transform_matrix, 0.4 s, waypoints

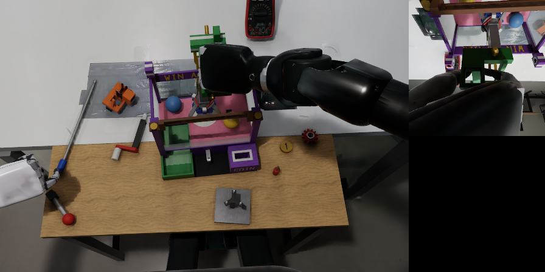R 546 -33 255, 57 1 -82, -2 100 -1, 15, tips -6 91 167, -6 133 175, -16 97 119, -34 98 119, -51 98 109. L 420 346 96, 68 -23 -70, -8 -97 24, 31, tips -14 92 170, -15 148 177, 1 103 122, 22 107 121, 38 110 118. Camera 149 -7 872, 40 1 -92, -3 -100 -3
right matrix: -0.822 -0.024 0.568 0.546 -0.024 1.000 0.009 -0.033 -0.568 -0.006 -0.823 0.255; gripper: 0.015; thumb: -0.006 0.091 0.167; index: -0.006 0.133 0.175; middle: -0.016 0.097 0.119; ring: -0.034 0.098 0.119; little: -0.051 0.098 0.109
left matrix: 0.729 -0.083 0.680 0.420 0.103 -0.968 -0.228 0.346 0.677 0.236 -0.697 0.096; gripper: 0.031; thumb: -0.014 0.092 0.170; index: -0.015 0.148 0.177; middle: 0.001 0.103 0.122; ring: 0.022 0.107 0.121; little: 0.038 0.110 0.118

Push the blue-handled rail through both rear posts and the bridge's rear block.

right matrix: -0.813 -0.044 0.581 0.545 -0.040 0.999 0.020 -0.018 -0.581 -0.007 -0.814 0.244; gripper: 0.000
left matrix: 0.600 -0.235 0.765 0.449 -0.297 -0.953 -0.061 0.349 0.743 -0.190 -0.642 0.078; gripper: 0.035; thumb: -0.014 0.093 0.170; index: -0.015 0.147 0.177; middle: 0.001 0.103 0.121
